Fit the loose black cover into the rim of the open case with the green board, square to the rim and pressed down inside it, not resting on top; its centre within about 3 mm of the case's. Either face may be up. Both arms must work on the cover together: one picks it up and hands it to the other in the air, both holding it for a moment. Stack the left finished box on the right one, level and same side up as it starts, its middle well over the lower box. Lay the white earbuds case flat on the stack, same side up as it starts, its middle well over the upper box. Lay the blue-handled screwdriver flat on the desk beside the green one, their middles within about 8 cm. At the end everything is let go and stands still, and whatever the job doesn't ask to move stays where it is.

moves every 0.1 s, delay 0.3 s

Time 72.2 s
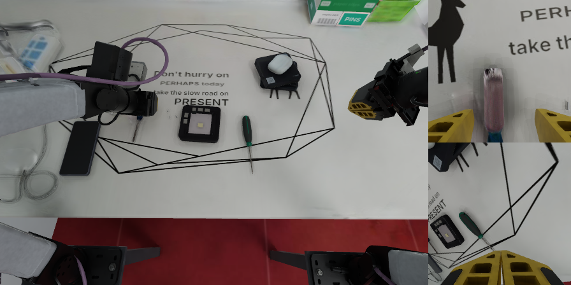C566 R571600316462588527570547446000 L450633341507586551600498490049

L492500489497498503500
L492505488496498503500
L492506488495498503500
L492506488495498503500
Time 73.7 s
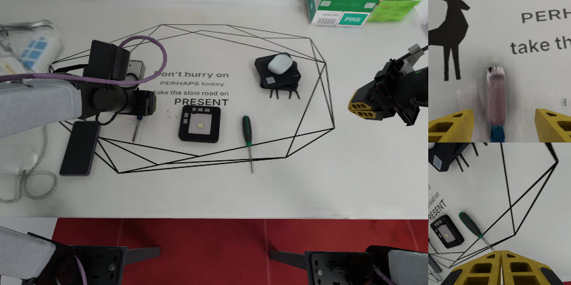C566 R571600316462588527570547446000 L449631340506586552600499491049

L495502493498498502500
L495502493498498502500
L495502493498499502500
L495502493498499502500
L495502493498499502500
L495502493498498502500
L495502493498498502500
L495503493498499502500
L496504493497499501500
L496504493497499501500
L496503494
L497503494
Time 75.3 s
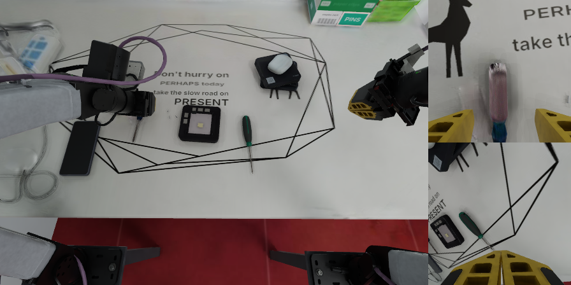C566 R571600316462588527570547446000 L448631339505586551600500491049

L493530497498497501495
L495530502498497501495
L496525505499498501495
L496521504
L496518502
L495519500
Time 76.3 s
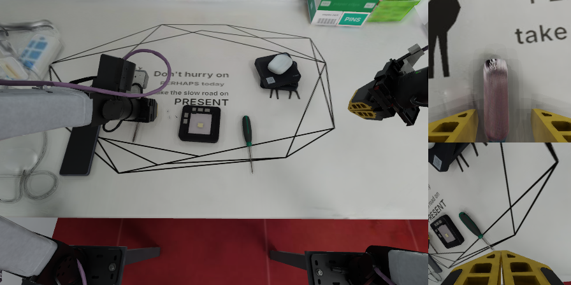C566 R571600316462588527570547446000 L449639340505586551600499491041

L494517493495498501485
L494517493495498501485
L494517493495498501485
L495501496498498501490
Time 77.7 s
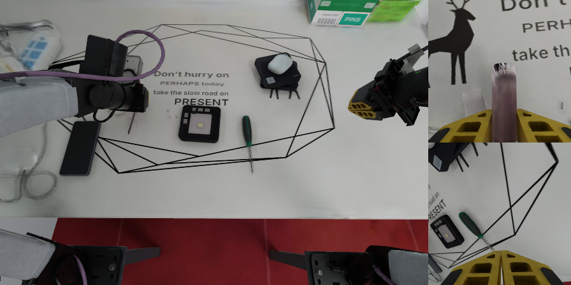C566 R571600316462588527570547446000 L449628341505584553600499492017

L499499502
L499498503
L499498504
L499497504
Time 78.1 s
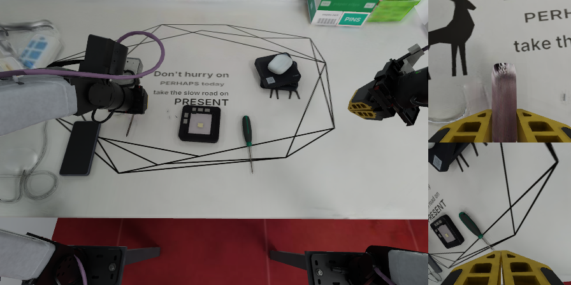C566 R571600316462588527570547446000 L448628339504587550600500492017

L499497504
L499497504
L499497505
L499497505
L499498504
L499499503
L499499502
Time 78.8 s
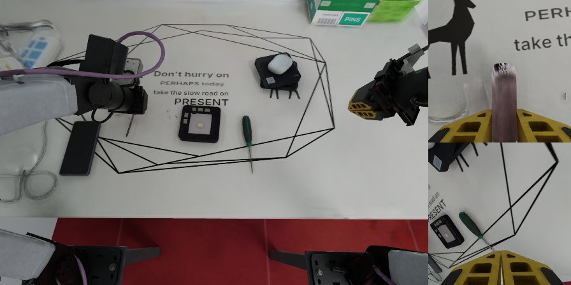C566 R571600316462588527570547446000 L448628339504587550600500492017

L499499502
L499499502
L499499503
L499499503
L499499503
L499499502
L499499502
L498499501
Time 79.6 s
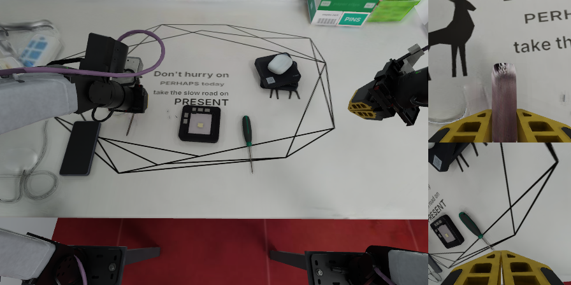C566 R571600316462588527570547446000 L448628339504587550600500492017

L498500501
L498500501
L512494498501500500490
L526488495502500499490
L532484493503500499490
L540488491502500499490
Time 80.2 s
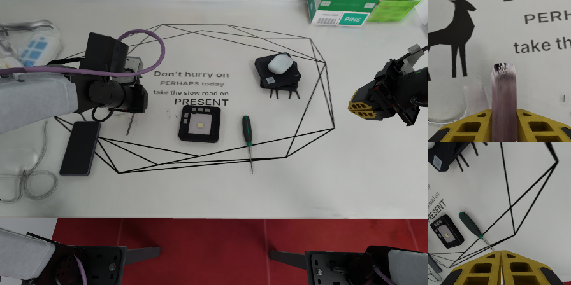C566 R571600316462588527570547446000 L448628339504587549600500492017

L538494490500497500490
L537498489498496501490
L538500489497496502490
L536500487497495502490
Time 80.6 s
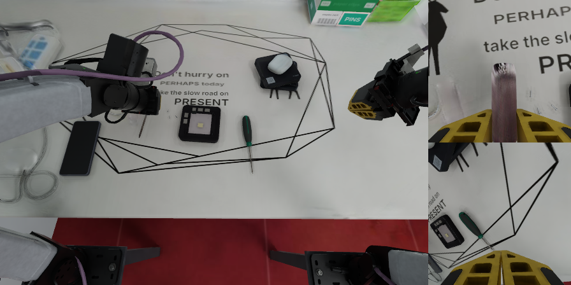C566 R571600316462588527570547446000 L459626337506586550599499490017

L536498487498495502490
L536496487499494502490
L536497487499494502490
L535499487499494502490
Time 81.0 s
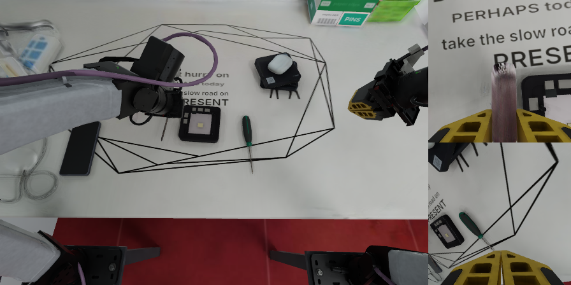C566 R571600316462588527570547446000 L473625334505587549600499490017

L534500486499494503490
L534501486499494503490
L535501486499494503490
L534502486499494503490
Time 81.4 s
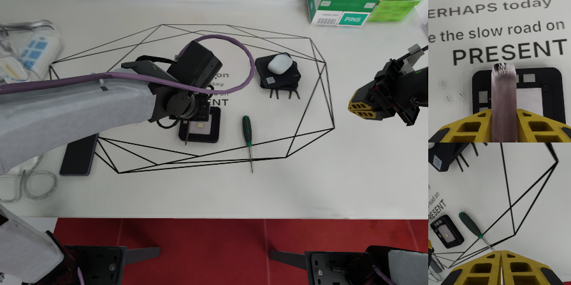C566 R571600316462588527570547446000 L488623330505587548600499492017

L533502485499494504490
L532503485500494504490
L532503484500495504490
L532504483500495505490
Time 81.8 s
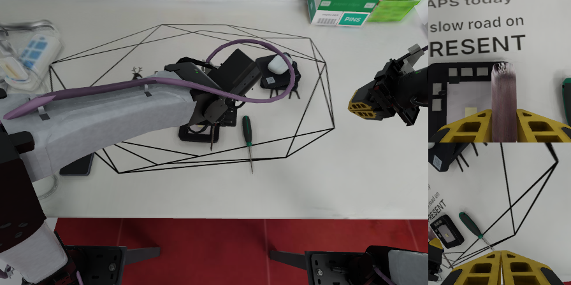C566 R571600316462588527570547446000 L503623327504588548600498494017

L531504483501495505490
L530506483501495505490
L528509482501495505490
L526511483501495506490
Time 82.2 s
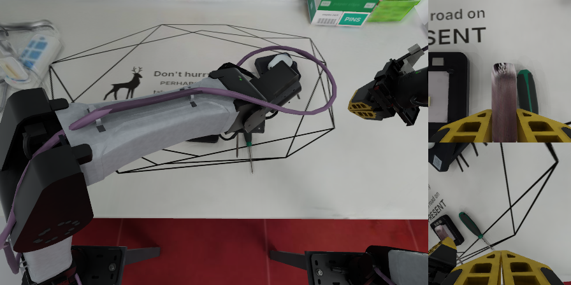C566 R571600316462588527570547446000 L517623323503587549600498497017

L523519484502495506490
L520525484502496506490
L509523487502496506490
L502528492502497505490
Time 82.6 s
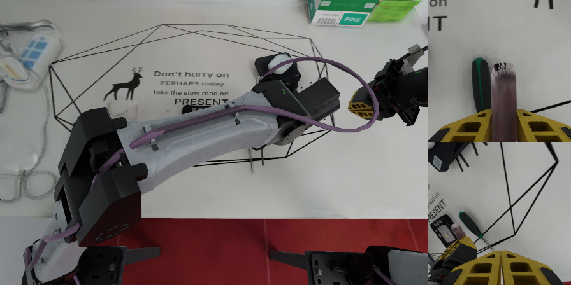C566 R571600316462588527570547446000 L531625318503587550600498499017

L497531497502497504490
L496531500503498504490
L495534500502498504490
L494531500502499504490
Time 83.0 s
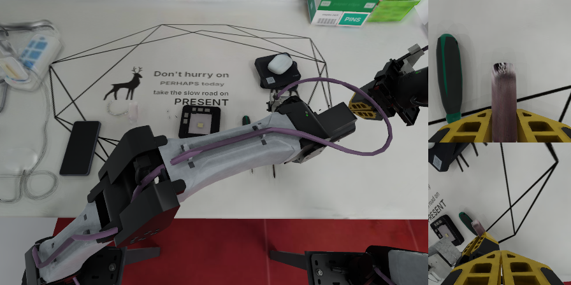C566 R571600316462588527570547446000 L537632313500587550600499500017

L494525500502499504490
L494518501502499503490
L494517500501499504490
L492517498500500505515
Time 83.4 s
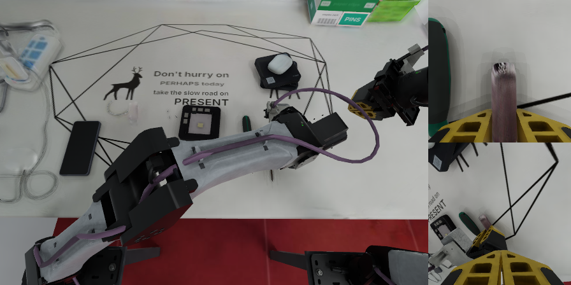C566 R571600316462588527570547446000 L537639314499586551600500502017

L491517497500500505515
L491516497499500505512
L489517496499500506500
L489517494498500507500
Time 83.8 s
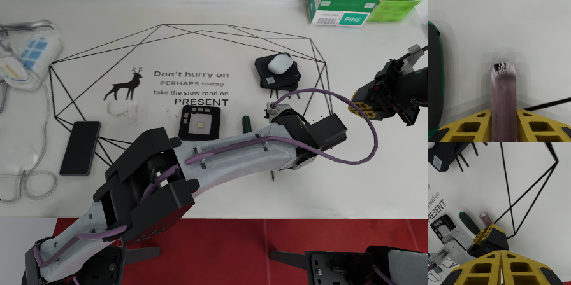C566 R571600316462588527570547446000 L538639314501585553600498502023

L489517494498500506500
L491493495499500504500
L492470497500500502500
L486456499
L481443502499500501500
L466438502498501501506
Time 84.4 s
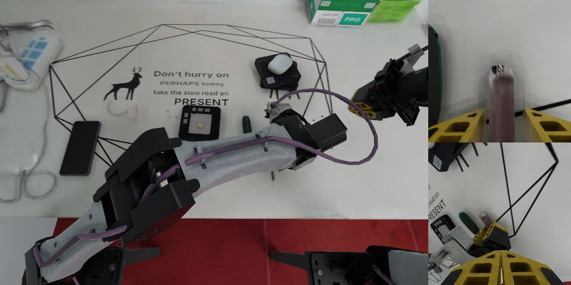C566 R571600316462588527570547446000 L538639315501585553600497502030

L451439504497501502506
L443452503497501502506
L444467502497502503500
L452480500497503502500
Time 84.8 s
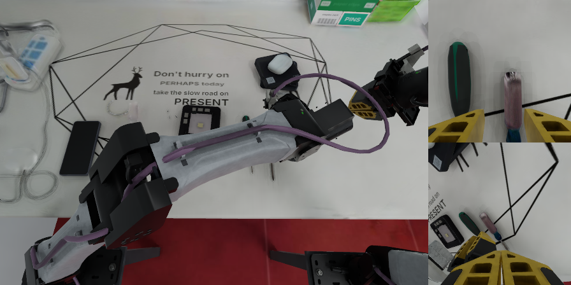C566 R571600316462588527570547446000 L533626316501585553600497503033

L458487499497503501500
L458488499498503500500
L457486500499503499500
L470487500500503499500
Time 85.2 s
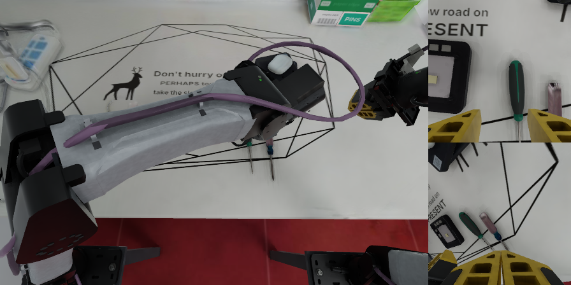C566 R571600316462588527570547446000 L516615318499586551600499505037

L470488500500504499505
L468492499500504499505
L457495496499504500500
L467493499500503499500
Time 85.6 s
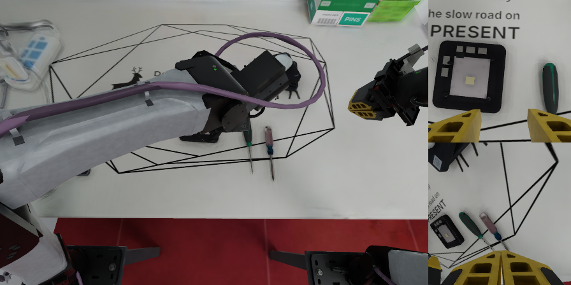C566 R571600316462588527570547446000 L504612319498587550600499505038

L469491499501504499500
L469492498501504499500
L459496495500504500500
L468495497500503499500
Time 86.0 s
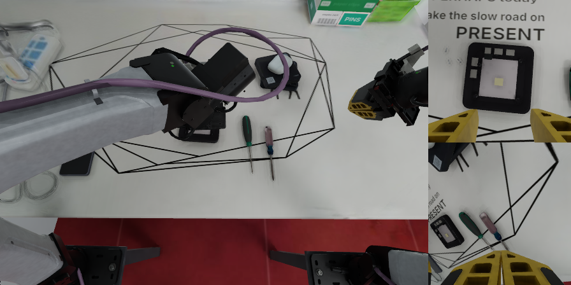C566 R571600316462588527570547446000 L492611319499587549600499505042

L469494497501504499500
L469496496501505499500
L460498494501505500500
L469497496501504500500
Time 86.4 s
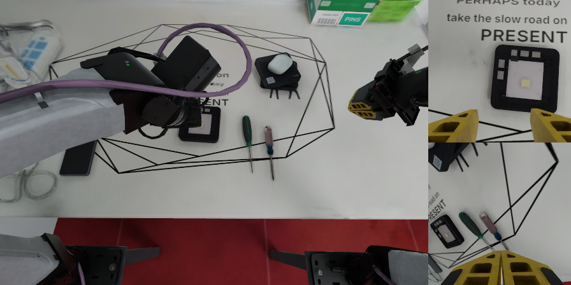C566 R571600316462588527570547446000 L480610319499587549600498505042

L471496496502504500506
L469498496502505500506
L463500494501505500500
L469499495501504500500
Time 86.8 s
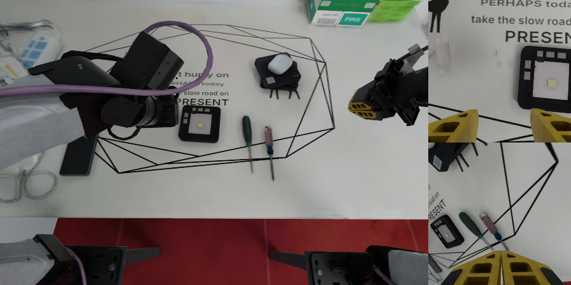C566 R571600316462588527570547446000 L469609319499586550600498505043

L478498496502505500500
L483500495502506500500
L483502494501506500500
L483501495501504500500
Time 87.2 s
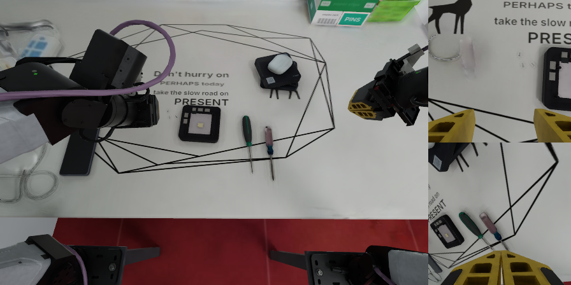C566 R571600316462588527570547446000 L457608318499586551600498505047

L488500496502504500500
L491501496501504500500
L492501496501504499500
L492501497501503499500
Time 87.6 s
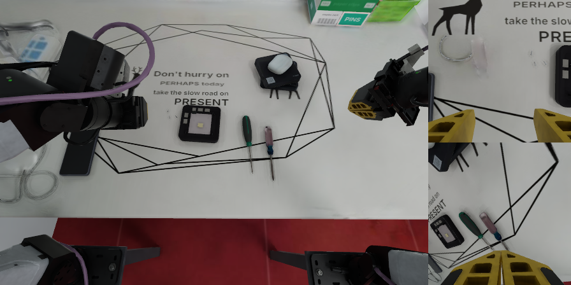C566 R571600316462588527570547446000 L451608318500585552600499503047

L494501496501503499500
L497503497499503501500
L498506497497502502500
L498506498497502502500
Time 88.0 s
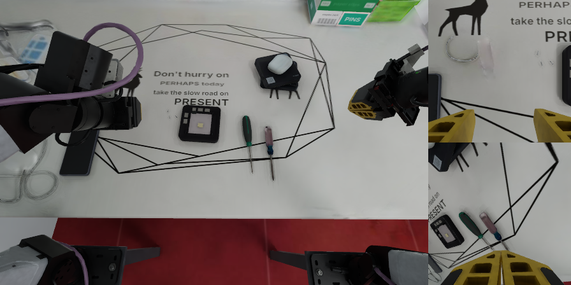C566 R571600316462588527570547446000 L448608318500585552600499502047

L498505498497501502500
L498503498
L499501498
hold
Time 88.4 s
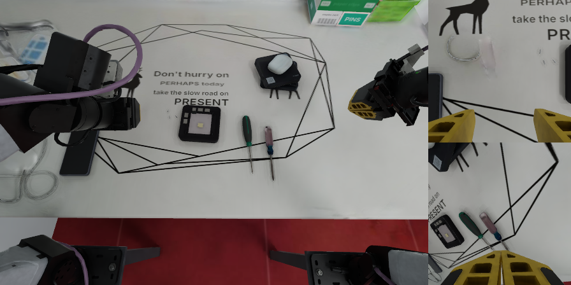C566 R571600316462588527570547446000 L448609317500586551600500502047

hold
hold
R500500500500500500540
R500500500500500500540
R500500500500500500540
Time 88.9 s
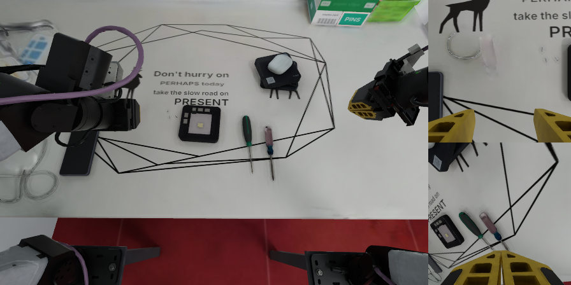C566 R571600316462588527570547446000 L447609317499586550600500501047

R500500500500500500517
R500500500500500500511
hold
hold
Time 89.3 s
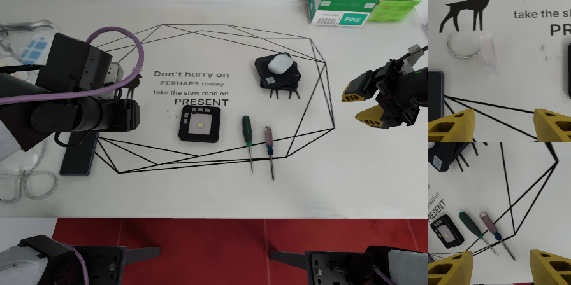C566 R571600316462588527570547446050 L447609317499587550600501501047

hold
hold
hold
hold
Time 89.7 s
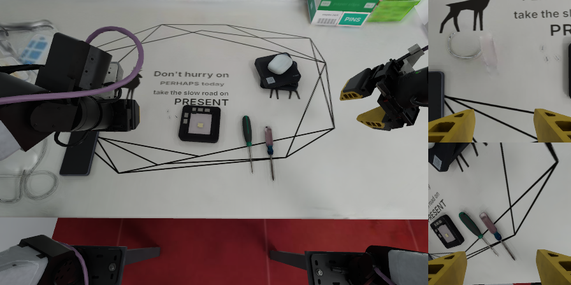C566 R571600316462588527570547446056 L447609317499587550600501501047

hold
hold
hold
hold
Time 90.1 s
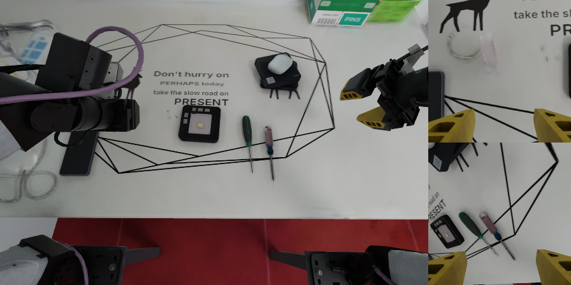C566 R571600316462588527570547446056 L447609317499587550600501501047

hold
hold
hold
hold
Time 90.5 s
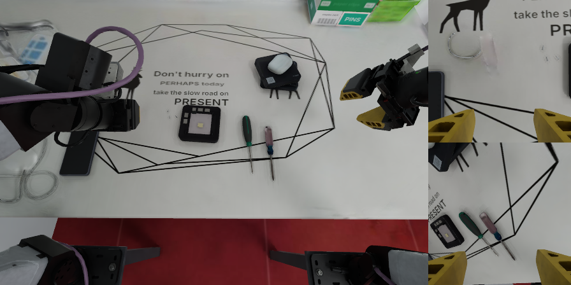C566 R571600316462588527570547446056 L447609317499587550600501501047

hold
hold
hold
hold
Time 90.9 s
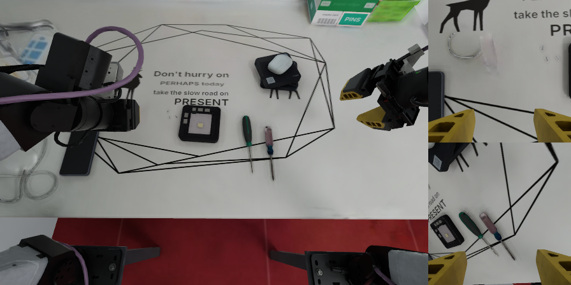C566 R571600316462588527570547446056 L447609317499587550600501501047

done
